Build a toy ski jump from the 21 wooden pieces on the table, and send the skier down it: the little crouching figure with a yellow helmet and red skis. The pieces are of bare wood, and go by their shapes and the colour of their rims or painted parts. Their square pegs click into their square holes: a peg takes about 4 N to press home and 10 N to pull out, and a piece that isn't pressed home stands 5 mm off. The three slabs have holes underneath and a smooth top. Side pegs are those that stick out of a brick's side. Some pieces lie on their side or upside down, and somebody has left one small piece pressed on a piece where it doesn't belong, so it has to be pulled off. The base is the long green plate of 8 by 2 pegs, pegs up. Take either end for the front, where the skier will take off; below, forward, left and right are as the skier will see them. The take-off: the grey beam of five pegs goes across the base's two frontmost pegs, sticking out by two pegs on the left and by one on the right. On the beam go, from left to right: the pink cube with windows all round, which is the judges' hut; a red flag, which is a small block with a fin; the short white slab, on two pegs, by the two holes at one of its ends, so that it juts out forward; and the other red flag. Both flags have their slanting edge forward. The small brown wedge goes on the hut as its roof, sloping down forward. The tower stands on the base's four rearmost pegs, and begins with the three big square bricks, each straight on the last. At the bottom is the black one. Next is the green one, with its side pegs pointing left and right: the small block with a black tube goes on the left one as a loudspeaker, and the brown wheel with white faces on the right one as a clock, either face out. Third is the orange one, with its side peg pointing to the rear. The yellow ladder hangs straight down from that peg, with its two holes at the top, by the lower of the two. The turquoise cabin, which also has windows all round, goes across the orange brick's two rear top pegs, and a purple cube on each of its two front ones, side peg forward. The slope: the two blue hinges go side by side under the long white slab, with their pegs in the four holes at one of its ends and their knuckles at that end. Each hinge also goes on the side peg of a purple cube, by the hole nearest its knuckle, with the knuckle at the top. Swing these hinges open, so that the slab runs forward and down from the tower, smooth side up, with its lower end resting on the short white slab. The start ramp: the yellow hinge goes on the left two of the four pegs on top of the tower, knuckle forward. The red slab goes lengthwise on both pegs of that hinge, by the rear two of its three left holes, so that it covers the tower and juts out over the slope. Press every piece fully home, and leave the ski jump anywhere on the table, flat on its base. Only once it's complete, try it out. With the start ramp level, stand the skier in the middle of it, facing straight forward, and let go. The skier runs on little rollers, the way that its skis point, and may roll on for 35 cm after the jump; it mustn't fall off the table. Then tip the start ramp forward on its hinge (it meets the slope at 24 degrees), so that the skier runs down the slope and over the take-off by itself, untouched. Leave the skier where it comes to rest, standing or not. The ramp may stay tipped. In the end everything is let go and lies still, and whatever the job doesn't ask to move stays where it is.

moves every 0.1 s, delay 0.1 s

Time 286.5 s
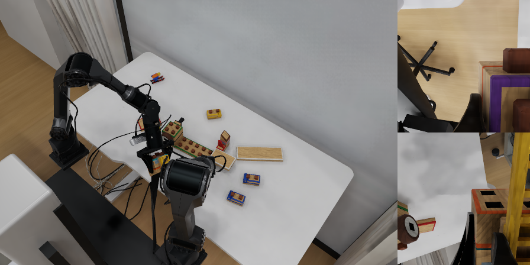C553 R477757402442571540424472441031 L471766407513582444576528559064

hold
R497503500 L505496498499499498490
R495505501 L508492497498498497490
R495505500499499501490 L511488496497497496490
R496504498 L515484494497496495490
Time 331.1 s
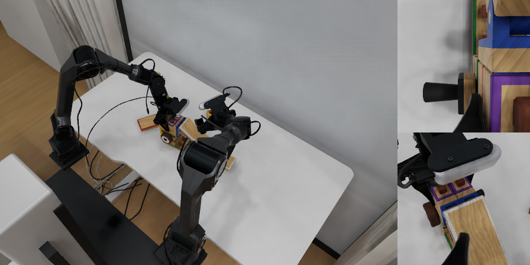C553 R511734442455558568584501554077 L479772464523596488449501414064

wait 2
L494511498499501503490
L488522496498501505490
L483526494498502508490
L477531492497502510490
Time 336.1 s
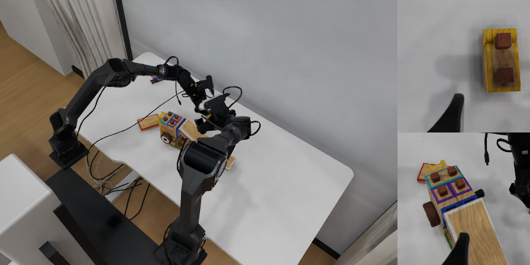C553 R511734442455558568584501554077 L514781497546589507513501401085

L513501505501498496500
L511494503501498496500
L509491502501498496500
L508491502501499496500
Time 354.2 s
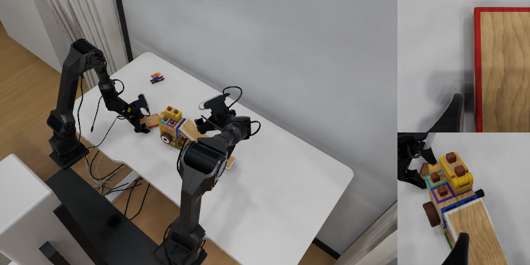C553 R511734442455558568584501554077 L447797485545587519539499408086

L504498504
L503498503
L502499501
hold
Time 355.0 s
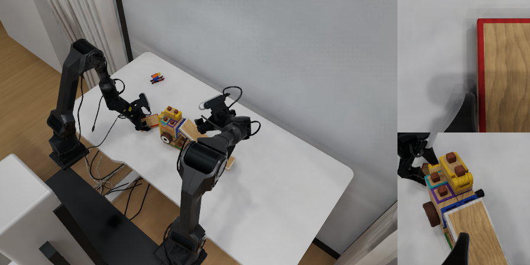C553 R511734442455558568584501554077 L448796486546587520539500408068

L500500500500500500460
L499500500500500500460
L500500500500500500460
hold
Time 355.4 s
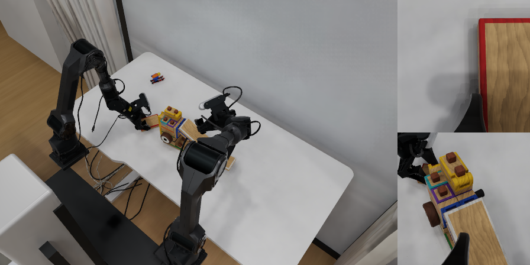C553 R511734442455558568584501554077 L448796486546586520539500408063

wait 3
L500493500
L500486500
L495476512505498504490
L488471523508496508490
L486458527509494511490
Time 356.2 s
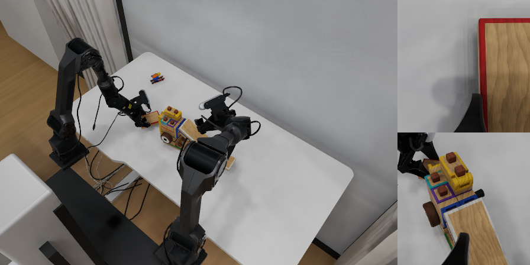C553 R511734442455558568584501554077 L448791488545586523540503408063

L488446528508494511490
L499442514503498507490
L506455501498502503490
L516452489494507499490
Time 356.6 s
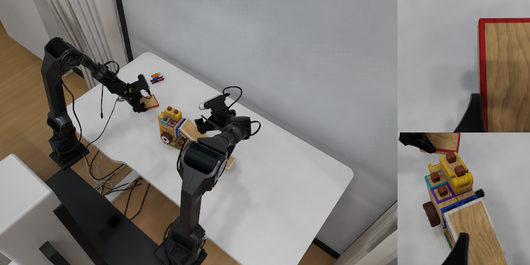C553 R511734442455558568584501554077 L446775497536588533543516411063

L531443480492513494490
L544432474491518490490
L550430472494523489490
L551430471496526489490
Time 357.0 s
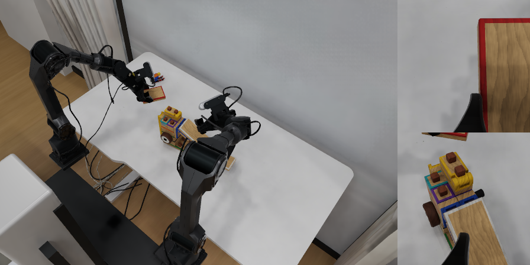C553 R511734442455558568584501554077 L457756492545586522531507405063

L551432472499528492490
L551432473501529493490
L548433470504531496490
L544438467505532498490
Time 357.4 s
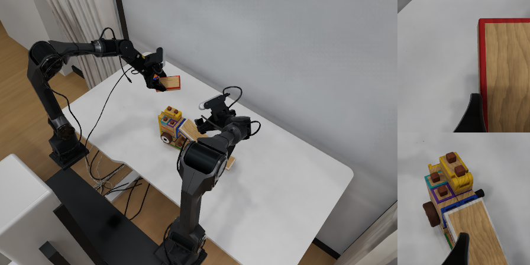C553 R511734442455558568584501554077 L475733486559581506502506400063

L531471458504535503490
L518504452503537507490
L499542457499530511490
L487562464496522512490
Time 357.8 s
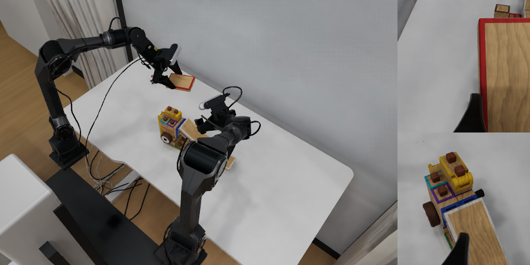C553 R511734442455558568584501554077 L486724474557581489465512407063

L480561473495513511490
L479554479495508509490
L487537487497504505490
L493526492498502502490
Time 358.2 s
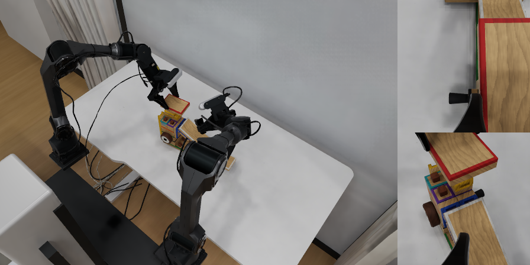C553 R511734442455558568584501554077 L480743465544587477450502414063

L498514496
L499507497
L499503497
L498503497
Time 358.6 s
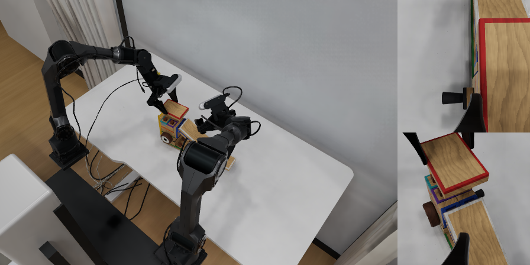C553 R511734442455558568584501554077 L479747465543587476448502414063

L498503497
L498502497
L499501498
hold
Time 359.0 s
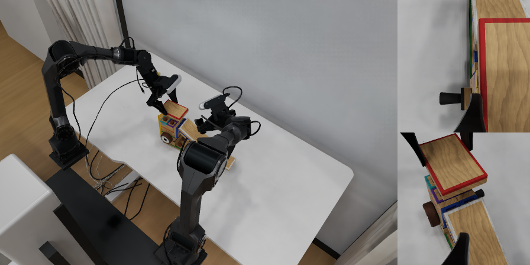C553 R511734442455558568584501554077 L479747464543587475449501414063

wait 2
L498502499
L497504499
L498505500
L499504501
L501502502
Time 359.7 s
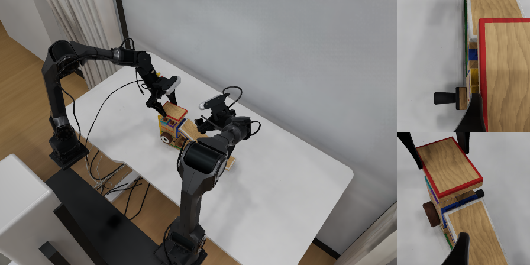C553 R511734442455558568584501554077 L478749463542587474448500414063

L501501503
L501500503
L501500503
L501500503
L500500502
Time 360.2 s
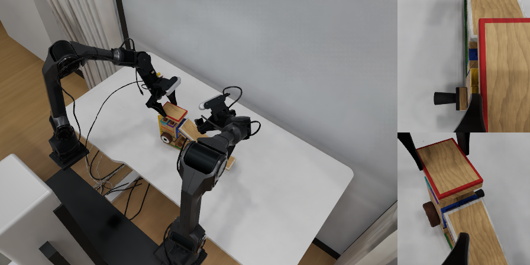C553 R511734442455558568584501554077 L478749463542587474448500415063

L500500502
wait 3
L500501500
L500503500
L500505500
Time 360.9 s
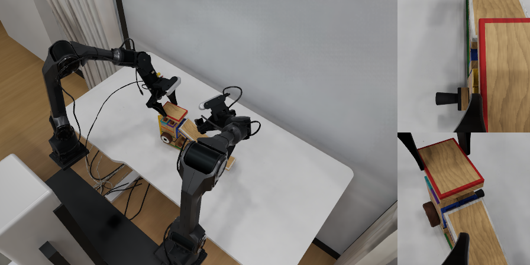C553 R511734442455558568584501554077 L478749463543587475448501414063

L500506500
L500505500
L499504500
L499504500
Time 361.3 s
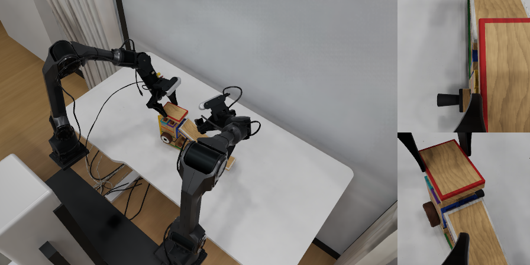C553 R511734442455558568584501554077 L479750464544586475448501414063

L498504499
L498504499
L498502499
L499501499
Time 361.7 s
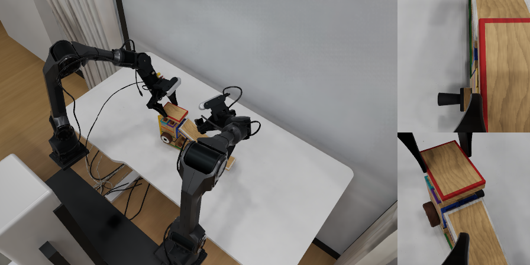C553 R511734442455558568584501554077 L479751464544586475449501414063

L499501499
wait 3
L495511499499501502490
L491521497499502505490
L488525495498502507490
L484529494497502509490
L481532493497502511490
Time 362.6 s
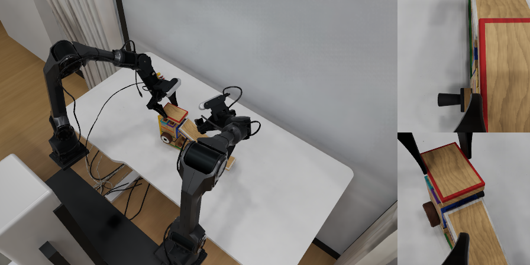C553 R511734442455558568584501554077 L479752464544586475448502415063

L480533492497503511490
L479532492497503511490
L478533492497504512490
L478533491497503512490
L478533491497503512490
L486521495498502507490
L494510498499501503490
L498504499500500501490
L501499499500499499490
hold
L499501499
L498502499
L498502499
L498502499
L499501499
L499501499
L499502499
L499501499
hold
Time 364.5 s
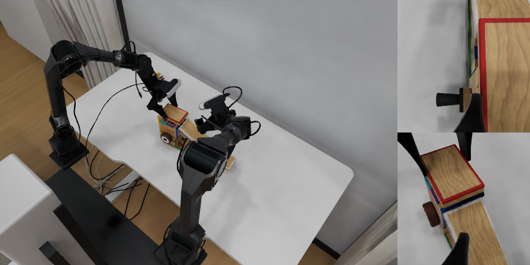C553 R511734442455558568584501554077 L479752464543586475449501414063

hold
hold
L499501499500501500523
L499501499500501500523
L499501500500500500518
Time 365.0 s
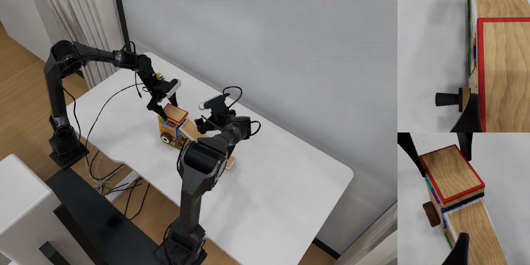C553 R511734442455558568584501554077 L478753463543587475449500414075

L503497502
L504495503
L504495503
L504496502
L500489504
L496484506
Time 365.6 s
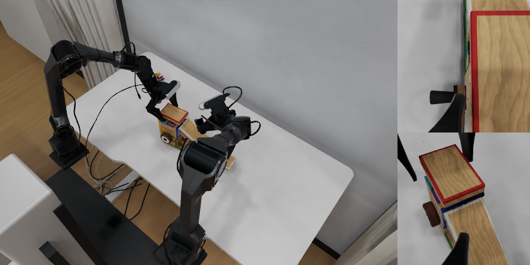C553 R511734442455558568584501554077 L478754463542587474449500414085

L492476518500497499500
L488470529500494500500
L490482552500485500500
L493496569499478501500
